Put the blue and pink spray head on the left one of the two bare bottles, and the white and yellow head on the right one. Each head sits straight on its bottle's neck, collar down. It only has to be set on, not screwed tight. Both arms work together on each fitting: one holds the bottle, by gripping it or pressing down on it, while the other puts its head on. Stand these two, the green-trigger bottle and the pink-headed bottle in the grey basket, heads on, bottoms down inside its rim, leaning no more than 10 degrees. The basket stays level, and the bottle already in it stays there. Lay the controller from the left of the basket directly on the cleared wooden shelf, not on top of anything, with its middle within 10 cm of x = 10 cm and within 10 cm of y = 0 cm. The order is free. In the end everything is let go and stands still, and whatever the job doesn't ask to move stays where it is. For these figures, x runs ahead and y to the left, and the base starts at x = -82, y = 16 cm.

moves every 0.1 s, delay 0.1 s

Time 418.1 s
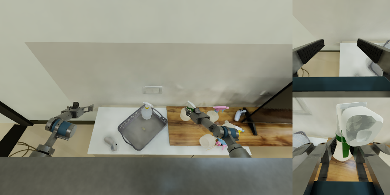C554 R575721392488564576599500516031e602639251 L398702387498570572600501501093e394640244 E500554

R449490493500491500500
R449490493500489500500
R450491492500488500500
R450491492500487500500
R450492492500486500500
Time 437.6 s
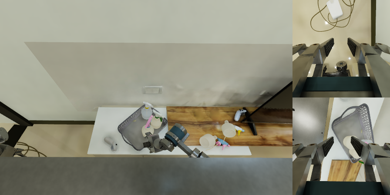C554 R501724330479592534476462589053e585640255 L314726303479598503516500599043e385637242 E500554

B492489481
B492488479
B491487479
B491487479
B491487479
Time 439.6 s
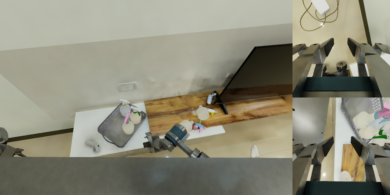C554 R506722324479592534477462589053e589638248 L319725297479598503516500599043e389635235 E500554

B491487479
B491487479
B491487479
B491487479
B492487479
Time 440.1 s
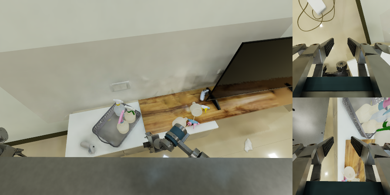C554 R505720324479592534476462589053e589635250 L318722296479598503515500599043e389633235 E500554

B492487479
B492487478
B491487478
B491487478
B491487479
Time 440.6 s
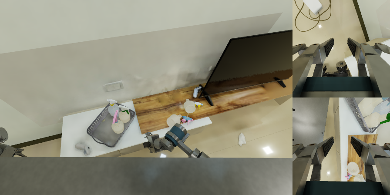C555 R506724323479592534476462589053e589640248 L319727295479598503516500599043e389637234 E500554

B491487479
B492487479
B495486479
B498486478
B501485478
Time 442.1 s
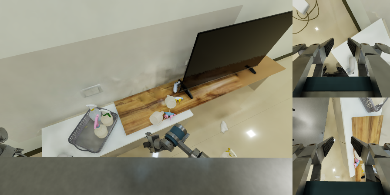C554 R500727322479592534476462589053e583643248 L313729295479598503516500599043e383640233 E500554

B504485479
B504486479
B504486479
B503486479
B503486479
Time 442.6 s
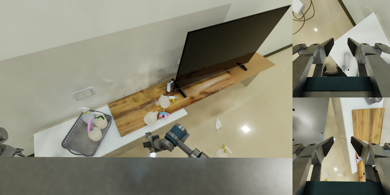C555 R506722320479592534476462589053e589638245 L319724292479598503516500599043e389635231 E500554

B503485479
B504485479
B504485479
B504485479
B503486479
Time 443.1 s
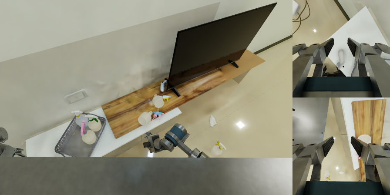C554 R505722325479592534476462589053e588637251 L318724297479598503515500599043e389635236 E500554

B503486479
B503486479
B504486479
B504485479
B504485479
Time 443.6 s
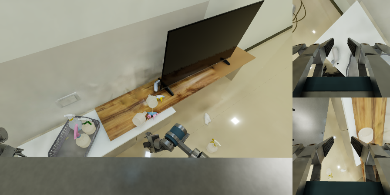C554 R499724324479592534476462589053e582640250 L312727295479598503515500599043e383637234 E500554

B504485478
B504485479
B504486479
B504486479
B503486479
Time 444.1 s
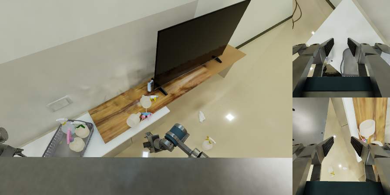C554 R502722323479592534476462589053e585638248 L315725295479598503516500599043e385635234 E500554

B503485479
B503485479
B504485479
B504485479
B504486479
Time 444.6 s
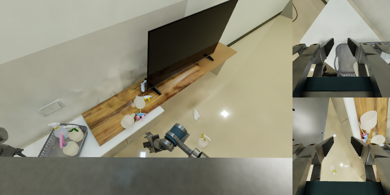C554 R504723325478592533474462589053e589639252 L318726293479598503513500599043e389636233 E500554

B504486479
B503489484
B502493490
B501496494
hold
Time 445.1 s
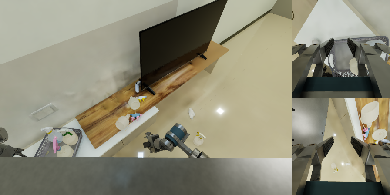C554 R502724325479592534476462589053e585640250 L315726296479598503515500599043e385637235 E500554

hold
hold
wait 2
L502503505
L504507508499499499500
L509514516499498498500
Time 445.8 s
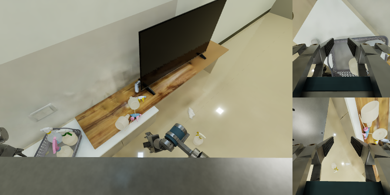C554 R502724325479592534476462589053e585640250 L315727297480598503514500599043e385637236 E500554

L514519525500498497500
L516523530500498496500
L517525532500497496500
L513526526500497497500
L509526521499498497500
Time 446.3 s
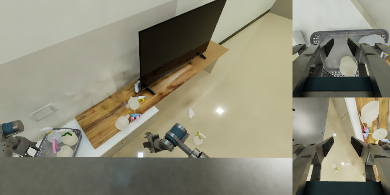C554 R502724325479592534476462589053e585640250 L324739310486599502509500600043e384635249 E500554

L504525516
L501526509
L498523506
L498522504
L499515504
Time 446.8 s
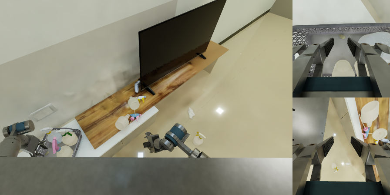C554 R502724325479592534476462589053e585640250 L325753316488599500508501600043e381632259 E500554

L499509503
L499504502
hold
hold
hold
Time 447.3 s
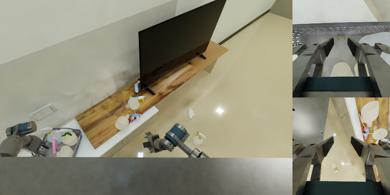C554 R502724325479592534476462589053e585640250 L325756317488599501508500600043e379631262 E500554

hold
L499503500
L498506501
L497511502500500501500
L496516502
L496514502
L497511501500500501500
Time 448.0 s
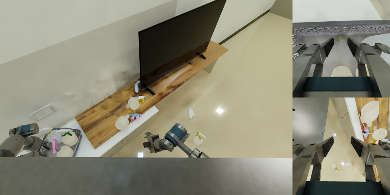C554 R502724325479592534476462589053e585640250 L324761317487599500508501600043e377628266 E500554

L498507502
L499505501
L499502501
hold
hold
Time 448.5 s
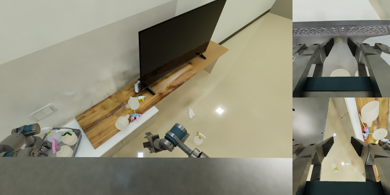C554 R502724325479592534476462589053e585640250 L322764319486599501508500600043e375626271 E500554

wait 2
L500500500500500500495
L501501500500500500495
L501501500500500500495
L500500500500500500495
L500500500500500500495
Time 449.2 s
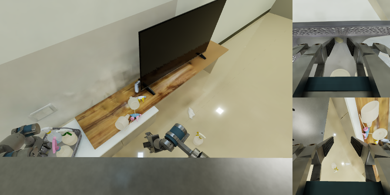C554 R502724325479592534476462589053e585640250 L322763319486599501508500600037e375626270 E500554

L500500500500500500495
L500501500500500500495
L500501500500500500495
L500500500500500500495
L500500500500500500495
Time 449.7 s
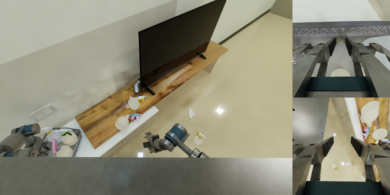C554 R502724325479592534476462589053e585640250 L322763319486599501508500600029e375626270 E500554

L500501500500500500495
hold
hold
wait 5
L500500501500500500495
L500500501500500500495
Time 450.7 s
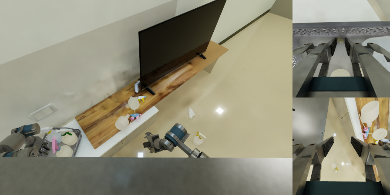C554 R502724325479592534476462589053e585640250 L322763319486599501508500600024e375626270 E500554

hold
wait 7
L501501500
L502501499
L504500499
L507501499
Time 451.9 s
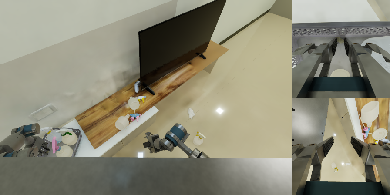C554 R502724325479592534476462589053e585640250 L322763319486599501508500600021e375626270 E500554

L508501499
L508501499
L506501500
L504501500
L502501499
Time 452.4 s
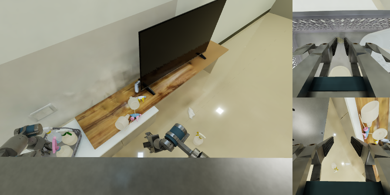C554 R502724325479592534476462589053e585640250 L326763319486599501509500600021e378628267 E500554

hold
hold
hold
L503501500
L505501500500500499500
L510500500500500497500
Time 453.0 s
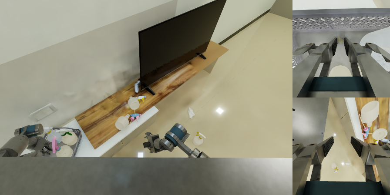C554 R502724325479592534476462589053e585640250 L326763319486599501509500600021e379629267 E500554

L513500499500500497500
L515501498499500497500
L516501499499500496500
L516500500500500496500
L516500500500500496500
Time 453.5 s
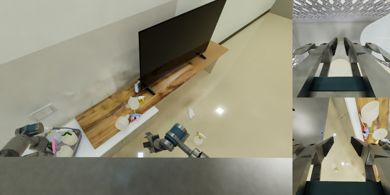C554 R502724325479592534476462589053e585640250 L333763318492600501508500600021e380630266 E500554

L516501499500500496500
L515501500500500497500
L513501500500500497500
L511500499
L510500499500500498500
